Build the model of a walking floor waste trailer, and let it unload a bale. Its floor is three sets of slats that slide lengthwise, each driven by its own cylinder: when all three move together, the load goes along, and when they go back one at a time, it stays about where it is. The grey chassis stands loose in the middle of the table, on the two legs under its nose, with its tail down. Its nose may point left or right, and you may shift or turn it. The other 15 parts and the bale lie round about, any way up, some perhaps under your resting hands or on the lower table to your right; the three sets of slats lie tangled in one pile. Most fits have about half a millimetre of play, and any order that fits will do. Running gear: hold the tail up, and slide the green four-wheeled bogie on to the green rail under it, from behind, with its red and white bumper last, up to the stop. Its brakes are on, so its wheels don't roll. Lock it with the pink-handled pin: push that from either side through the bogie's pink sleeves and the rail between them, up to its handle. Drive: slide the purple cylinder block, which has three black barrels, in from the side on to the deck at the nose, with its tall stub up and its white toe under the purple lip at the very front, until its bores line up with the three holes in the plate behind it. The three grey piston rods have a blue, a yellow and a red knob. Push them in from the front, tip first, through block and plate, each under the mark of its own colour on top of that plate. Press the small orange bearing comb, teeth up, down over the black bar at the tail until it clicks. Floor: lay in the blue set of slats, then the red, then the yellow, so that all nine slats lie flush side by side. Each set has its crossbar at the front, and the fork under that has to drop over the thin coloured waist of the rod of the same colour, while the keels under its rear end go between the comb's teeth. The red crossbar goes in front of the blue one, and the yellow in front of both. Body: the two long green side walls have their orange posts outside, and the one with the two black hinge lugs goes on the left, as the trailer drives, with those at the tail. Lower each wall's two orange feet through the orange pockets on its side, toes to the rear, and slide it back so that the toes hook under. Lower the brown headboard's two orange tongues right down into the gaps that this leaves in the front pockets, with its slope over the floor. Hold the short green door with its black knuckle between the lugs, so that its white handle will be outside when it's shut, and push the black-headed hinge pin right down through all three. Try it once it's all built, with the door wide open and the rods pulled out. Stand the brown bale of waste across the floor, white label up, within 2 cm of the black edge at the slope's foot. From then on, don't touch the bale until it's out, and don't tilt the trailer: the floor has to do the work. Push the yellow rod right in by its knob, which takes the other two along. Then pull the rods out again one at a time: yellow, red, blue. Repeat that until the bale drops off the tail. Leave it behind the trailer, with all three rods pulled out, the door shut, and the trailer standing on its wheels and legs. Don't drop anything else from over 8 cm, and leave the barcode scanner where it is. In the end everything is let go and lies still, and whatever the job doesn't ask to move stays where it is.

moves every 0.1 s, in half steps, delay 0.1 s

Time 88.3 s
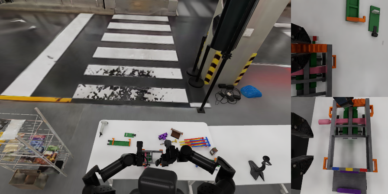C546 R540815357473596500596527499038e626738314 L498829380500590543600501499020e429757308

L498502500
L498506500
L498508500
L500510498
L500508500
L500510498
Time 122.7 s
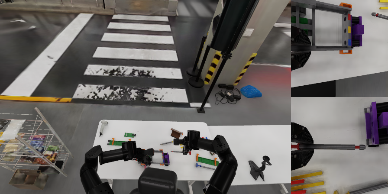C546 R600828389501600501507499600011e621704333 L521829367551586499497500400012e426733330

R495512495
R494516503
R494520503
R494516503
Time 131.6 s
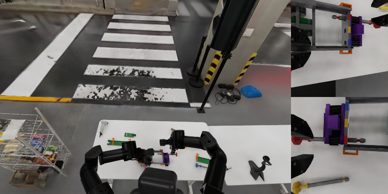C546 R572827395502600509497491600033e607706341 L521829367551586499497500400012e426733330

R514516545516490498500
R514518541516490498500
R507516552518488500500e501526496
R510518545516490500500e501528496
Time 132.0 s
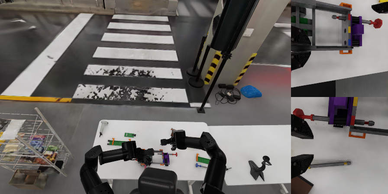C546 R574829406501597523488477597033e607708341 L521829367551586499497500400012e426733330

R505512524508496501500
R505508522508496499500
R503508526510494499500
R503510522508494499500
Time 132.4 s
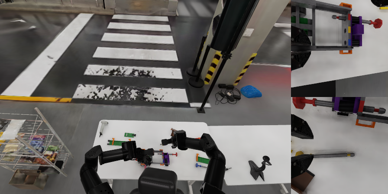C546 R576831413501595531484469594033e607711340 L521829367551586499497500400012e426733330

R502510516506496499500
R502506516506496501500
R500506514506496501500
R504506514504496499500
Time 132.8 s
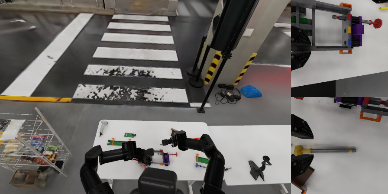C546 R576832416500593536481465591033e607713340 L521829367551586499497500400012e426733330

R504508512504496499500
R499506510
R499504504
hold
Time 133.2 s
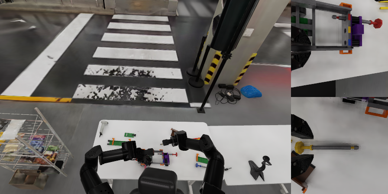C546 R577833419499592538479462590033e606714340 L521829367551586499497500400012e426733330

hold
R496502499
hold
hold
hold
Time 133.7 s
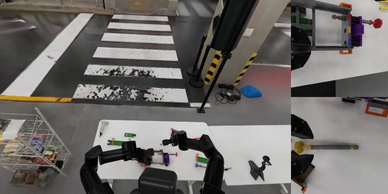C546 R577833419499592538479462590033e606715340 L521829367551586499497500400012e426733330

hold
R497518508
R498532514502498500500
R498536514
R502530514
R500522512
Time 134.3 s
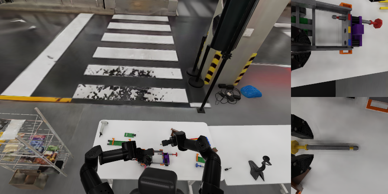C546 R576839421499592539478462590033e602719341 L521829367551586499497500400012e426733330

R501518508
R501510504
R499508504
R499510508
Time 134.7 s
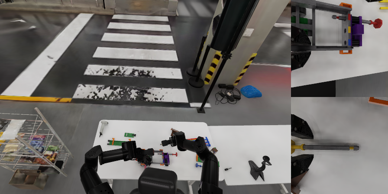C546 R577842422499592539478462590033e599723341 L521829367551586499497500400012e426733330

R499514506
R501514506
R501510504
R499504504
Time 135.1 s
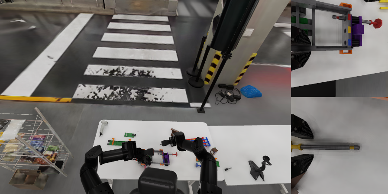C546 R577845424499592539478462590033e597726340 L521829367551586499497500400012e426733330

hold
hold
hold
hold
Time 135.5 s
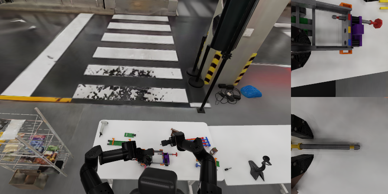C546 R577845424499592539478462590033e597726340 L521829367551586499497500400012e426733330

R500500500500500502468
R500500500500500502468
R504498499500502500476
R504498501500502500490
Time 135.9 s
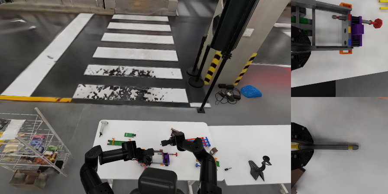C546 R576845424498592539478462590011e597726340 L521829367551586499497500400012e426733330

R502500502500500500490
R502500500500500500490
hold
hold
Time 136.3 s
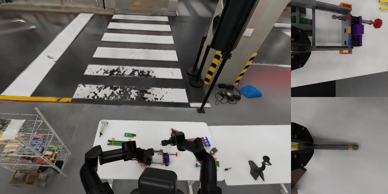C546 R576845424498592539478462590011e597726340 L521829367551586499497500400012e426733330

hold
hold
R500474500
R502448498
R510428483502504502490
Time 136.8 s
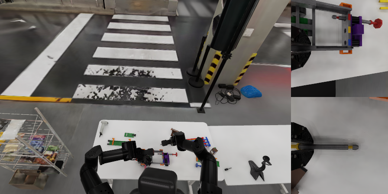C546 R577842423499592539478462590011e599723340 L521829367551586499497500400012e426733330

R515424462500506502490
R519442445498506502490
R517456443501506504490
R520470439499506504490
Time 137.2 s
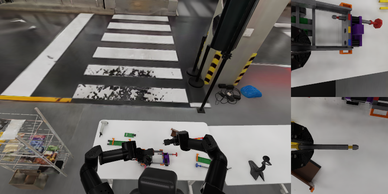C546 R581829416500592539483461591011e612711338 L521829367551586499497500400012e426733330

R522476437499508504490
R522478438501510504490e557488460
R524482436499508504490e555494456
R520484437499508504490
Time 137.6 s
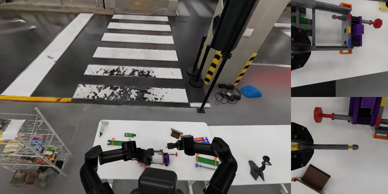C546 R587825403500592539490462592011e623707331 L521829367551586499497500400012e426733330

R522482437501508504490
R522482437501508504490
R525498434499510504490
R523512434499510504490
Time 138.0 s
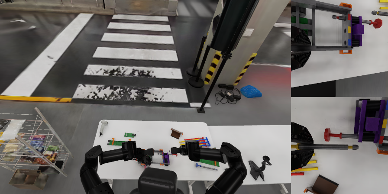C546 R592822391500592539497461592011e632705323 L521829367551586499497500400012e426733330

R524518436498508502490
R513514460
R503524477e507520489
R498532486500502502490e499526496
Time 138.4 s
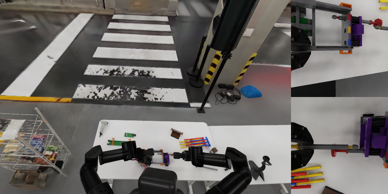C546 R595825381501592538501462592011e636706317 L521829367551586499497500400012e426733330

R502538484
R501522494
R496518499
R494518501
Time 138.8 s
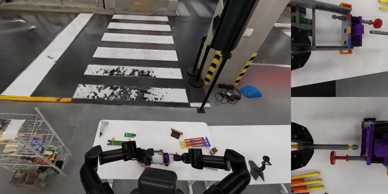C546 R596830379500592538503462592011e636710316 L521829367551586499497500400012e426733330

R494518501
R494516503
R494514503
R494516501
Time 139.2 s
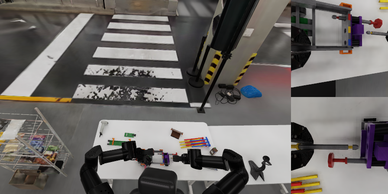C546 R595834379500592538503462592011e635712318 L521829367551586499497500400012e426733330

R494516501
R496510503
R496502503
hold
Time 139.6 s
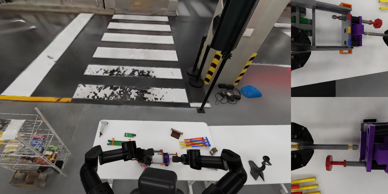C546 R595836378500593538503462592011e634713319 L521829367551586499497500400012e426733330

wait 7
R494500501
R488500502
R488498502
R488498502
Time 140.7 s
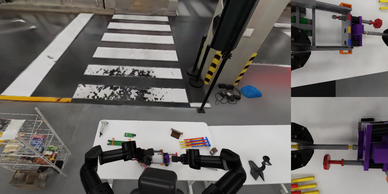C546 R593836379500592538503462592011e633713319 L521829367551586499497500400012e426733330

R488500502
R488500502
R490500499
R488500500
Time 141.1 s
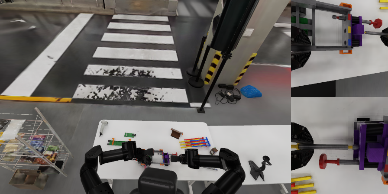C546 R591836379500592538503462592011e632714320 L521829367551586499497500400012e426733330

R488500502
R488500502
R488500500
R490498501
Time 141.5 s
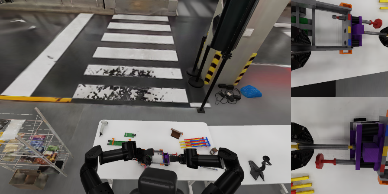C546 R589836379501592538503462592011e631714322 L521829367551586499497500400012e426733330

R486498500
R484498502
R484498502
R492498501
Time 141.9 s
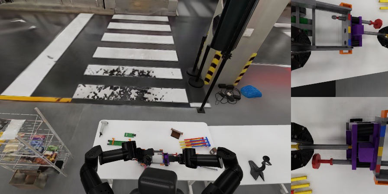C546 R587836379501593538503462593011e630715323 L521829367551586499497500400012e426733330

hold
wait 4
R482500502
R466500505
R458500504
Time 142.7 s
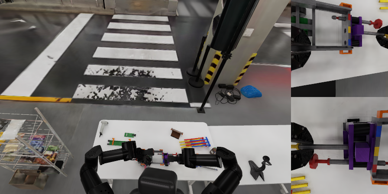C546 R584836379500593538503462592011e629716324 L521829367551586499497500400012e426733330

R462500503
R466500503
R470500504
R476500503
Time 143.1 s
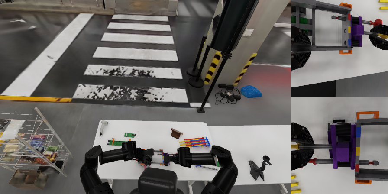C546 R577836379500593538503462592011e625718327 L521829367551586499497500400012e426733330

R486500504
R490500503
R490500503
R486500502
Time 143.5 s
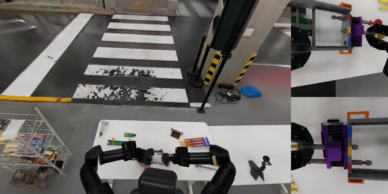C546 R573836379500593538503462593011e623719328 L521829367551586499497500400012e426733330

R484500502
R484500502
R490500503
hold
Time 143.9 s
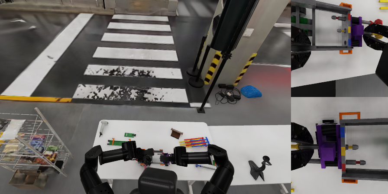C546 R570836379500593538503462592011e621720330 L521829367551586499497500400012e426733330

hold
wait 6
R502500500502500500523
R502500500502500500523
R500500498500500500520
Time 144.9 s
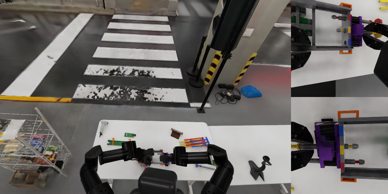C546 R570835380500592539503461592019e621720330 L521829367551586499497500400012e426733330

R501502496498500500509
R502472484
R503442475
R507438479502486498500
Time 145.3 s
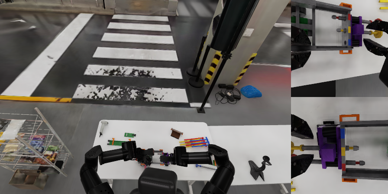C546 R571832378501593538503462593033e622718329 L521829367551586499497500400012e426733330

R516450486503472495500
R532472484501466492500
R537486487499462492500
R539490491499462490500
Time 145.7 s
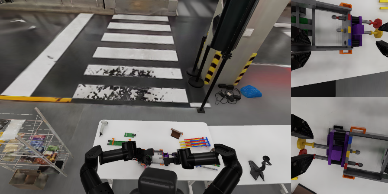C546 R574823376496592539483461590033e628708326 L521829367551586499497500400012e426733330

R543492490501464490500
R539492491501462490500
R543494490499462490500
R544494494499464490500e524470470
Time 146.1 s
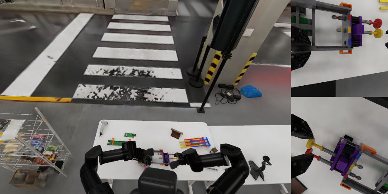C546 R580821374490592538456462581033e633699322 L521829367551586499497500400012e426733330

R546496496501464490500e522478471
R542502494501464492500
R544502496501464492500
R546504496501464490500
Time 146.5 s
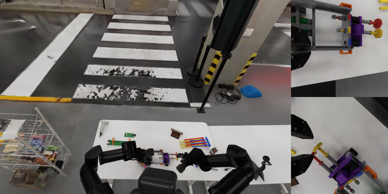C546 R587821373485593535433465566033e636694317 L521829367551586499497500400012e426733330

R544504498501464490500
R540504497499464490500e513500480
R542504498501464490500e517508476
R540504501501464492500
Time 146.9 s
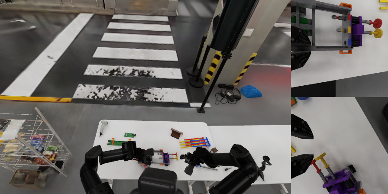C546 R594822372483594530416470545033e637691315 L521829367551586499497500400012e426733330

R538504499501464492500
R540502499501464492500e505504491
R540504495501462490500e510510486
R538504499501464492500
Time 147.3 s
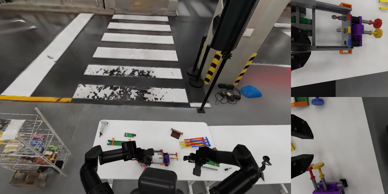C546 R602822371480595525405475519033e638691314 L521829367551586499497500400012e426733330

R534502499501464492500
R538502499501462492500
R538504497501462492500e504508497
R540504497501464490500e507514493
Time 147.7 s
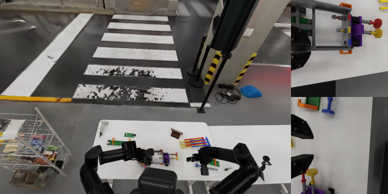C546 R608823370479596521402480492033e637690315 L521829367551586499497500400012e426733330

R534504497501466492500
R532502500501464492500
R538504495499462492500
R540504495499462490500e502508498
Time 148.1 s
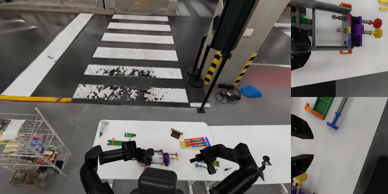C546 R615824369479597516407486466033e638691315 L521829367551586499497500400012e426733330

R540504495501462490500e507510491
R532504496501464494500
R532506496501464494500
R538508495499464492500
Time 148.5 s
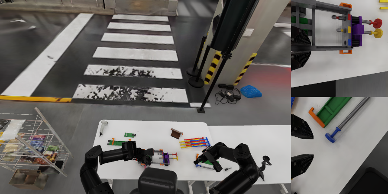C546 R622824368482598511420491441033e638692315 L521829367551586499497500400012e426733330

R536508495499462490500
R538512495501462490500e507516491
R537516491501462492500e512522484
R535518493501466494500
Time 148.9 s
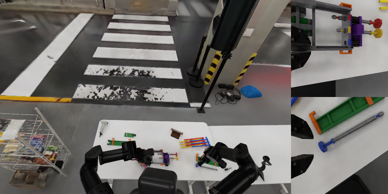C546 R630826368486599506439496421033e637693316 L521829367551586499497500400012e426733330

R532518496499464492500
R535518491499466490500
R529516492499472492500e505518493
R525514491499478494500e508520487
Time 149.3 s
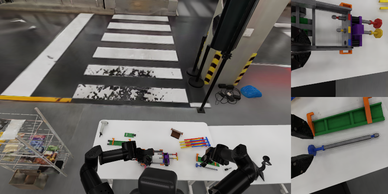C546 R636829367490599504461499408033e638695316 L521829367551586499497500400012e426733330

R512508498500488498500
R508506499500490500500
R512506498500488498500
R516508496499486496500
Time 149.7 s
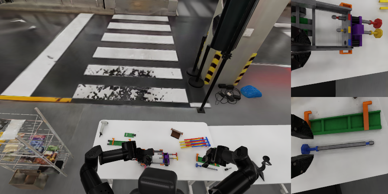C546 R639831367491600503471500404033e639698314 L521829367551586499497500400012e426733330

R516510496499484496500
R516510496499484496500e505512493
R511506494498490498500e507512491
R504502497
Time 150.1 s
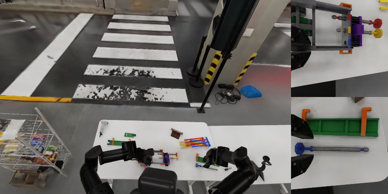C546 R641832366494600502481500402033e639699314 L521829367551586499497500400012e426733330

hold
hold
hold
R501522496500502498500
R501536494
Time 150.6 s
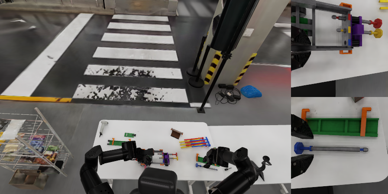C546 R642833366494600502481501402033e639701314 L521829367551586499497500400012e426733330

R497540490
R497532496
R498526500
R498520502
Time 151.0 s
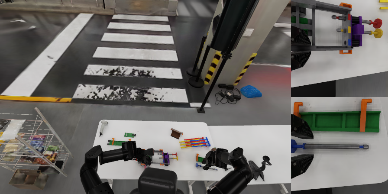C546 R642840365494600501481500402033e637705316 L521829367551586499497500400012e426733330

R498512502
R496510503
R496512503
R496514503
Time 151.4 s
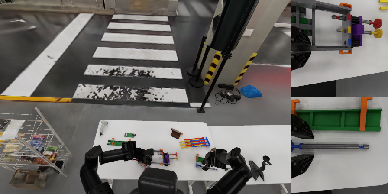C546 R642843365494600501481500402033e636707317 L521829367551586499497500400012e426733330

R498516502
R496512503
R496506503
R496500503
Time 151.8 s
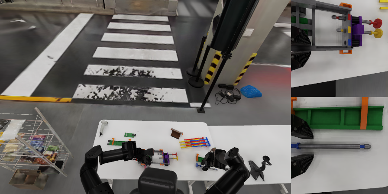C546 R642845365494600501481500402033e635709318 L521829367551586499497500400012e426733330

R499500504
hold
hold
hold
hold
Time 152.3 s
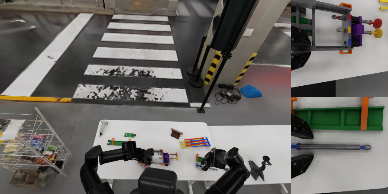C546 R642845365494600501481500402033e635709319 L521829367551586499497500400012e426733330

R498500500500502500468
R498500500500502500468
R498500500500500500476
R500500500500500500491
